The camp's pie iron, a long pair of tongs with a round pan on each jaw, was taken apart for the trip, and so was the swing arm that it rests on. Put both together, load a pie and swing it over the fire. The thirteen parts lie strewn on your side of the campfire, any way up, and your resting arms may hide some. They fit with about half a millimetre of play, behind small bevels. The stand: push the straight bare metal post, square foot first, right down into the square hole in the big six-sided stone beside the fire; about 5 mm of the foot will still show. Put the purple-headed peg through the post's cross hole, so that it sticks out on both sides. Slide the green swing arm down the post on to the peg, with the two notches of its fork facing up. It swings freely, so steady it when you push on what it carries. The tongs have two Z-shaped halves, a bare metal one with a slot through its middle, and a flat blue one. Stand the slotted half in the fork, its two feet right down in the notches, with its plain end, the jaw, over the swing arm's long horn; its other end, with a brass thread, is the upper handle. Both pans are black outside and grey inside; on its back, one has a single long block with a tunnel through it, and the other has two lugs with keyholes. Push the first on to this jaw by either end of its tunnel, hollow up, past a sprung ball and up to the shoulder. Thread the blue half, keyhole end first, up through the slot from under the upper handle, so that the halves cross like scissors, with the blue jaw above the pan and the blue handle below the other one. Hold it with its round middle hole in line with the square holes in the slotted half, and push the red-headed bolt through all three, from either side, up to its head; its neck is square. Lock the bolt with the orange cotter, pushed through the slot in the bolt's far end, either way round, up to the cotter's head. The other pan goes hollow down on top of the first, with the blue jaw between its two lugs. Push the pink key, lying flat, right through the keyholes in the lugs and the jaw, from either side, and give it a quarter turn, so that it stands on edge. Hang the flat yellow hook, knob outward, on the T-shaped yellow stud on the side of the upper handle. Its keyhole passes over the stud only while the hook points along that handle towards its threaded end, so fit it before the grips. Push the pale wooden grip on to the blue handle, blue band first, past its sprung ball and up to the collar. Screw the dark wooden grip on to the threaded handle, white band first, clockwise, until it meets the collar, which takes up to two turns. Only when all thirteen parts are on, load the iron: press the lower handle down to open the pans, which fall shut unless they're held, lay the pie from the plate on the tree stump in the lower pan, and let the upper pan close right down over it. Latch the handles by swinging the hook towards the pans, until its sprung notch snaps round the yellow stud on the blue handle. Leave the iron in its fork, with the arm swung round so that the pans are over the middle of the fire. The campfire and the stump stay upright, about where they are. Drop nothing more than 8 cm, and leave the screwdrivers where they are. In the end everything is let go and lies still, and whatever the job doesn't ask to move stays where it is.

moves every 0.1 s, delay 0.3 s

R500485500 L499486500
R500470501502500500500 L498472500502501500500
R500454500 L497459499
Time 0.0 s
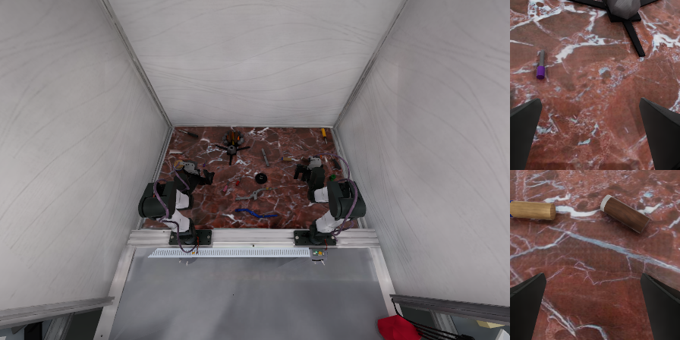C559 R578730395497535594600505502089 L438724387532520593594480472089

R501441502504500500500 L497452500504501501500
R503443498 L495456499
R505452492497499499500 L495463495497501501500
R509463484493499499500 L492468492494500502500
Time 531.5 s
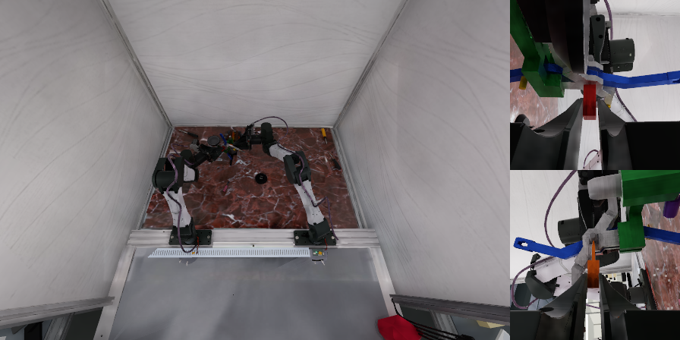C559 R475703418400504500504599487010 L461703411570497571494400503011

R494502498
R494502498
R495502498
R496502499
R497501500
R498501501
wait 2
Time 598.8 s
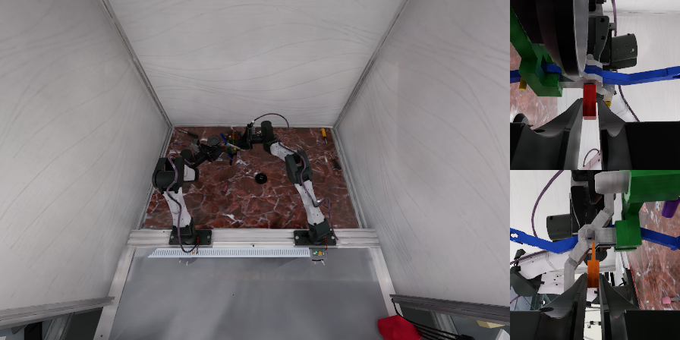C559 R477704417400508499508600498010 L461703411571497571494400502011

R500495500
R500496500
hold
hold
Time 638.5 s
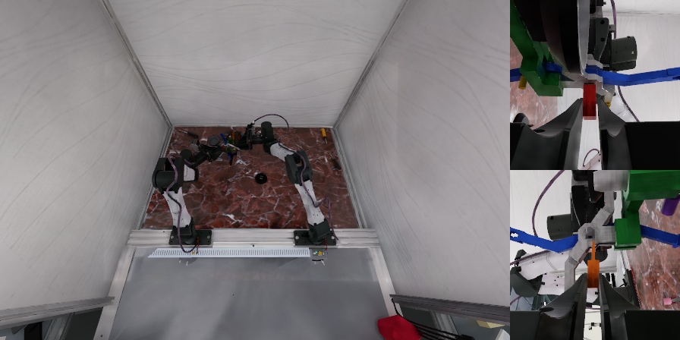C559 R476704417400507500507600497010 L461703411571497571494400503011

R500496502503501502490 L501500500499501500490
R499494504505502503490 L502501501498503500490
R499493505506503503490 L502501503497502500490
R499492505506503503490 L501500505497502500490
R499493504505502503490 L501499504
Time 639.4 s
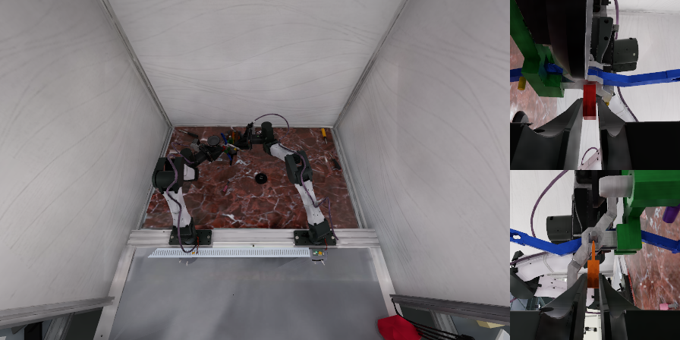C559 R476703418400506502506600502010 L461703412572499570494400505011

R500498500 L500496501
R500498501 L500496501
R500498501 L500496501
R500497501 L500496501
R500497500 L500496501
R500497501 L500496501
R500497501 L500497501
R500497500 L500497501
R500497501 L500497501
R500497501 L500497501
R499497501 L500497501
R499497501 L500497501
R500498501 L500497501
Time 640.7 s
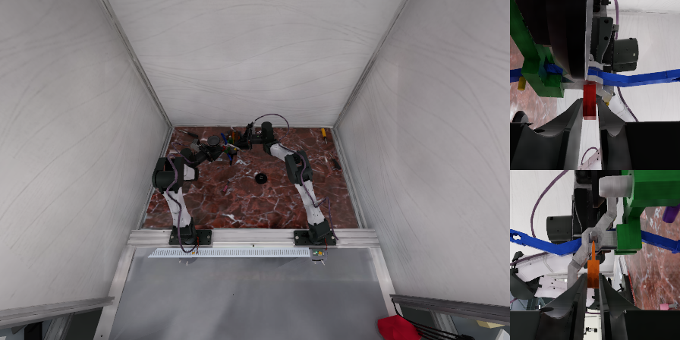C559 R476703418400506502506600501010 L461703412572499570494400505011

L500497501
L500498501
L500498500
hold
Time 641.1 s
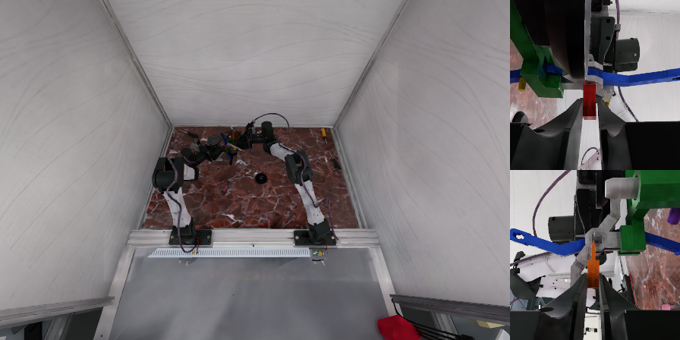C559 R476702418400506502506600501010 L461703412572499570494400505011

hold
L501500500499501500490
R500502501499501500490 L502501500498502500490
R500502501 L502501501497502500490
R500502501 L502502502496502500490
R500503500 L501505501495501500490
R500503500 L501507499494501500490
R500502500 L501507498495501500490
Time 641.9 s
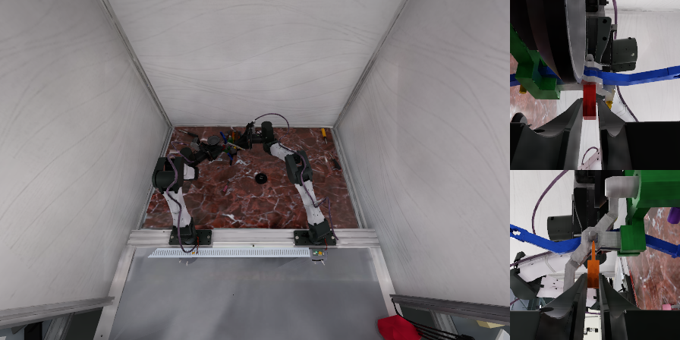C559 R476702418400506502506600501010 L461702412572497569494400503011

L501506497497501500490
L501506497497501500490
R500502500 L501506497497501500490
R500502500 L501506497497501500490
R500502500 L501506497497501500490
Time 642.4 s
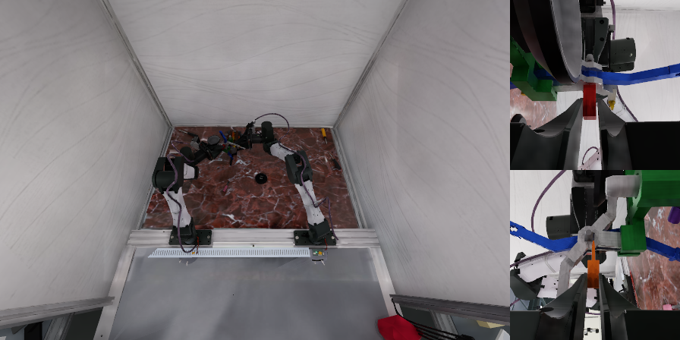C559 R476702418400505503505600501010 L461701413572497569494400502011

L501506497497501500490
R500502500 L501505497497501500490
L501505498497501500490
L501505498497501500490
L501505498497501500490
L500505498
L500504499
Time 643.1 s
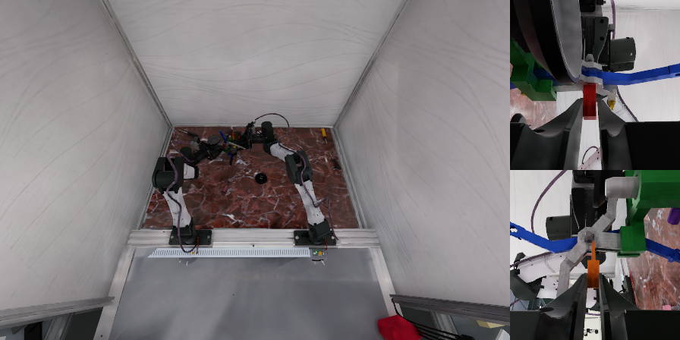C559 R476702418400505503505600501010 L461701413573497569494400502011

L500504499
L500504499
L500503499
L500503500
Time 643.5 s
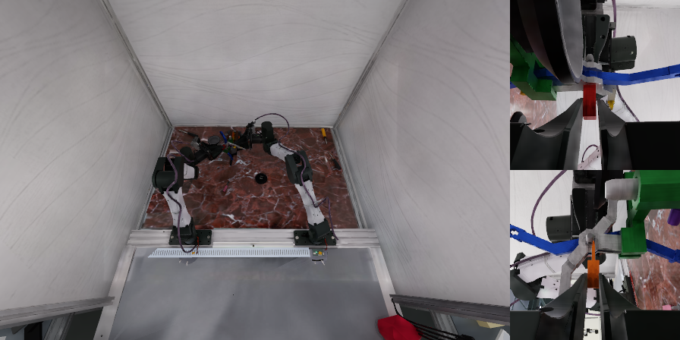C559 R476702418400505503505600501010 L462702412573497568494400503011

R500501497500498500490 L500503499
R501501495500497500490 L500503499
R501501495499497500490 L500503500
R501502495498497499490 L500503500
R500502496498498499490 L500504500498499500490
R500503496497498499490 L499503500498499500490
R500503496497498499490 L499503501498499500490
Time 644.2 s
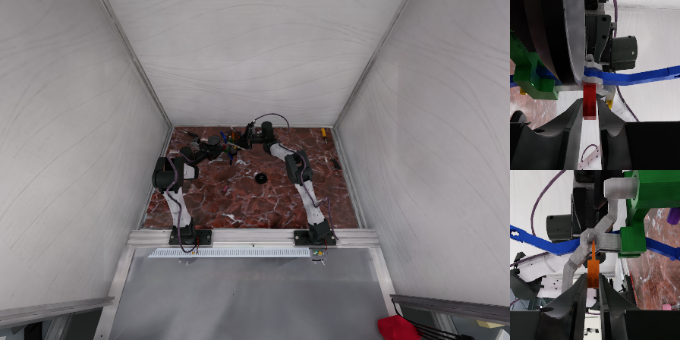C559 R476702418400505503505600500010 L462702412573499568494400505011

R500504496497498499490 L499506501496499500490
R500503496497498499490 L499508501494499500490
R500503496497498499490 L499511501493499500490
R500503496497498499490 L499510501493499500490
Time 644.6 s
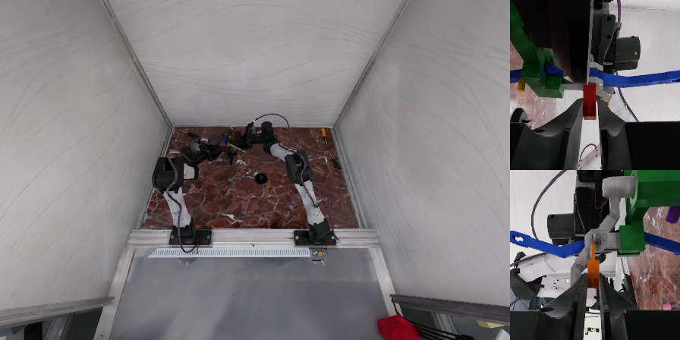C559 R476703418400506502506600500010 L462703412574500568494400507011

R500503496497498499490 L500510501494499500490
R500503496497498499490 L500510501494499500490
R500502497 L499510501494499500490
R500501498 L499510501494499500490
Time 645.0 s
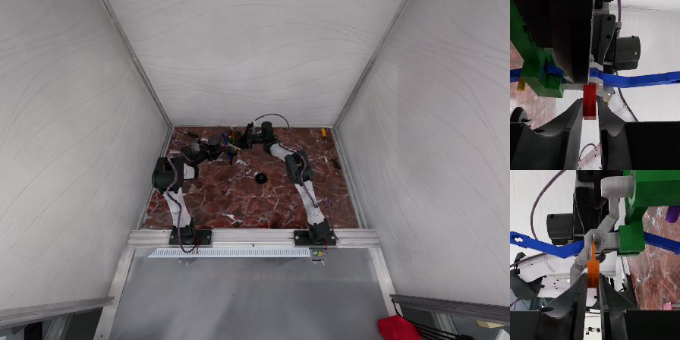C559 R476703418400506502506600499010 L462703412574501568494401508011

L499510501494499500490
L499510501494499500490
L499510501495499500490
L500510501495499500490
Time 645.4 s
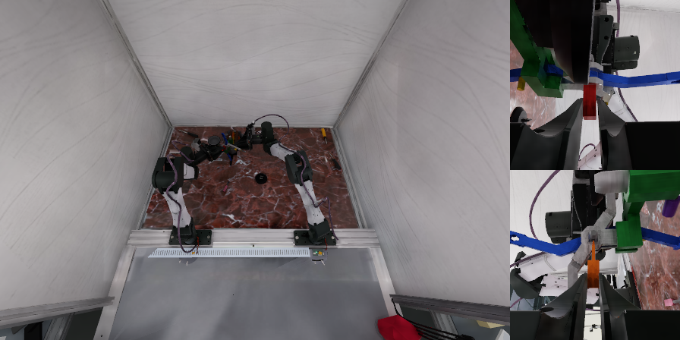C559 R476703417400507501507600497010 L462703412574501568494401508011

L500510501496499500490
L500509500496500500490
R497499500499501500490 L499509500496500500490
R495499499497501500490 L499509500496500500490
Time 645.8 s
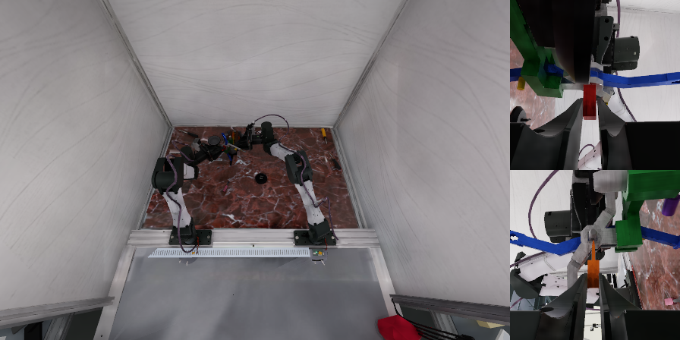C559 R476704417400507500507600496010 L462703412574502568494401509011

R494499499497501500490 L500509500496500500490
R494499500497502500490 L500509500496500500490
R493500501498502500490 L500509500496500500490
R493500501499503499490 L500509501496499500490
R493500501499503499490 L500509501497500500490
R492500501499503499490 L500509500497500500490
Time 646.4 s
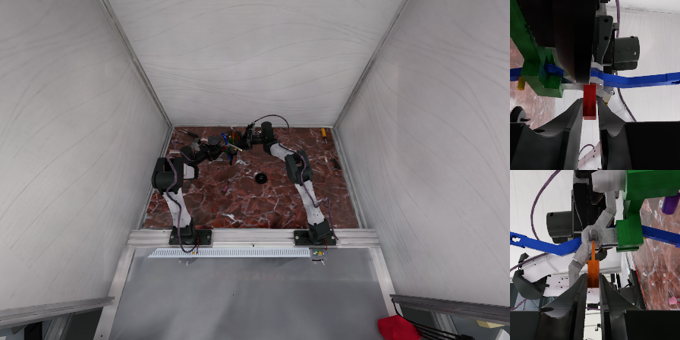C559 R476703417400507500507600493010 L462703412574502568494401509011

R492500501 L499509500496500500490
R492499500499503500490 L500509500496500500490
R492499500 L500509501496500500490
R492499500 L500509501496500500490
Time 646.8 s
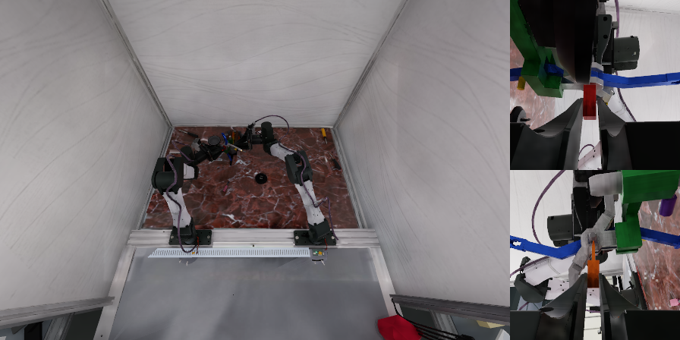C559 R476704418400507502507599492010 L462703412574502568494401510011

R492498500 L500509501497499500490
R493497500 L500509501497499500490
R493497500 L500509500497500500490
R494496500 L499509500496500500490
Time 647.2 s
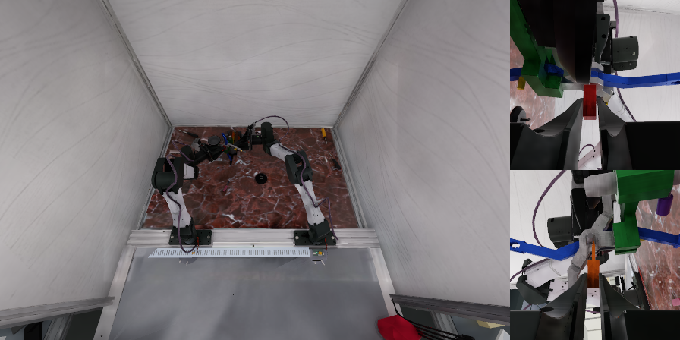C559 R476704418400508502508599490010 L462703412574502568494401510011

R497495500 L499509500496500500490
R501495500 L500509500496500500490
R501495500 L500509500496500500490
R501495500 L500509500497500500490
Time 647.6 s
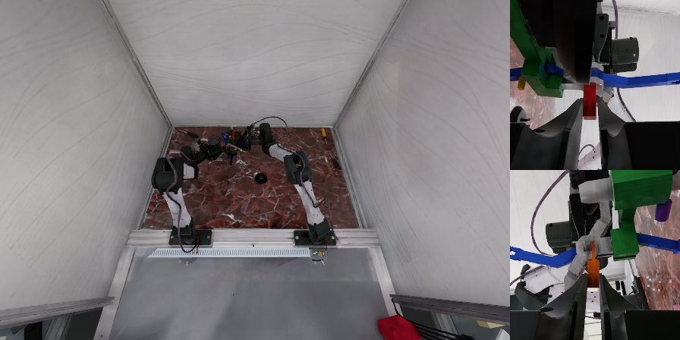C559 R474705418400509505508599489010 L462703412574502568494401510011

R501495500 L500509500497500500490
R501495500 L500509501497500500490
R501495500 L500509501496500500490
R501495500 L500509501496499500490
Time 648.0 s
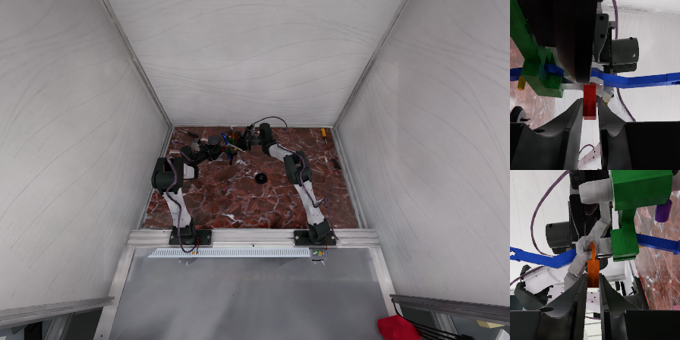C559 R474705418400509505508599489010 L462703412574502568494401510011

R501495500 L500509501497499500490
R501495500 L500508500
R501495500 L499508500
R501495500 L499509500497500500490
R503495501 L499509500497500500490
R506495502501498501490 L500509500497500500490
R508495501 L500509500497500500490
R510495501501497501490 L500509500497500500490
R509494498501496501490 L500509500497500500490
R509494497501495502491 L500509500497500500490
R508495498501496501490 L500509500497500500490
R506495498501496501490 L500509500497500500490
R506495499501497501490 L500509501497500500490
R505495499501497501490 L500509500496500500490
R505495499 L500509500497500500490
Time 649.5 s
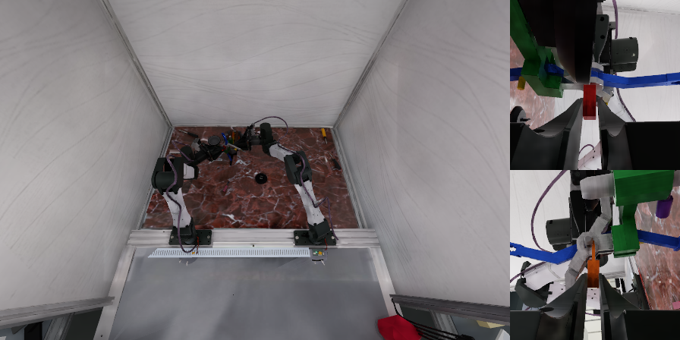C559 R475704417400508503508599489010 L462703412574502568493401510011

R504495499 L500509501497500500490
R502497500 L500508501497500500490
R500503501497501499490 L500509501497500500490
R500507501496501498490 L500509501497499500490
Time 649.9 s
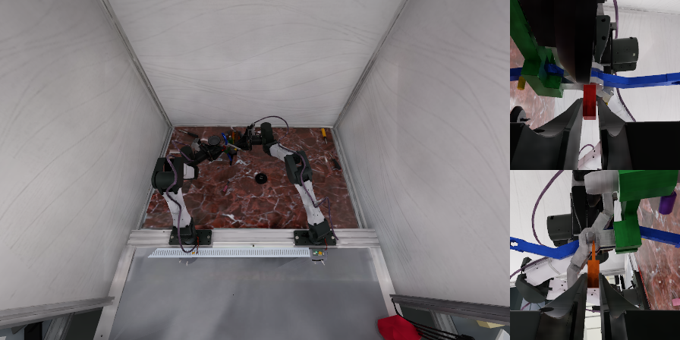C559 R476703417400507501506599492010 L462703412574502568493401510011

R500507501496501498490 L500509500497500500490
R500507501496501498490 L500509500497500500490
R500507501496501498490 L499509501497500500490
R500506501496501498490 L500509500497500500490
R500505501497501498490 L500509501497500500490
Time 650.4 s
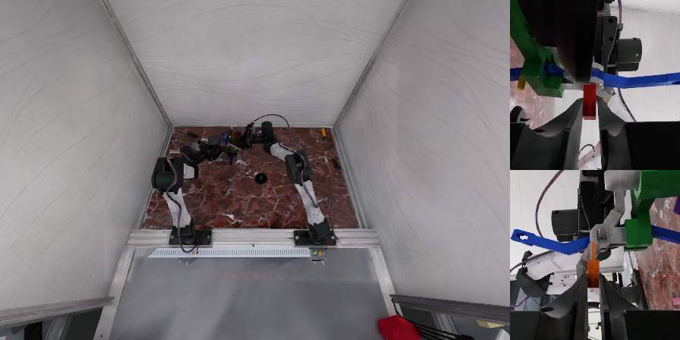C559 R476701417400505500505600494010 L462703412574502568493401510011

R499504501 L500509500497500500490
R500503501 L500509501497500500490
L500509501497500500490
L500509500497500500490
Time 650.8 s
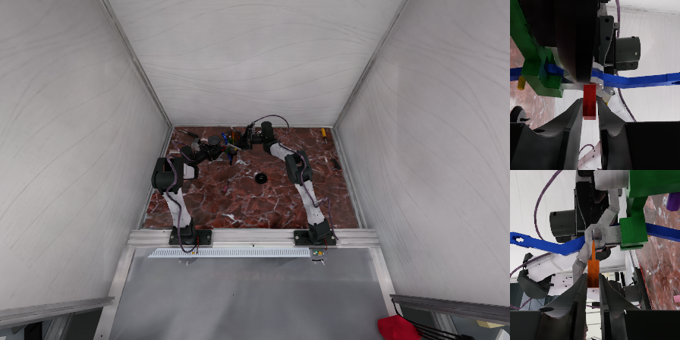C559 R476703417400507499507599490010 L462703412574502568493401510011

L500509501497499500490
R497500500 L500509501497499500490
R495501500501501500490 L500509500497500500490
R495501500501502500490 L499509501497500500490
R496501502 L499509501497500500490
R497501502 L500509500497500500490
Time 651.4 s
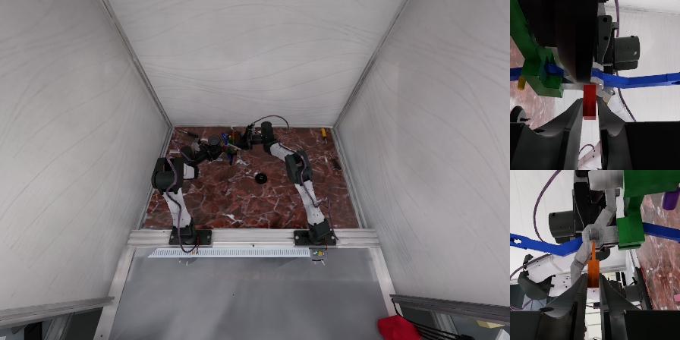C559 R476703417400507500507599490010 L462703412574502568493401510011

R497500501501502500490 L500509500497500500490
R497500501 L500509500497500500490
R497500501 L500509501497500500490
R497500501 L500509501497500500490
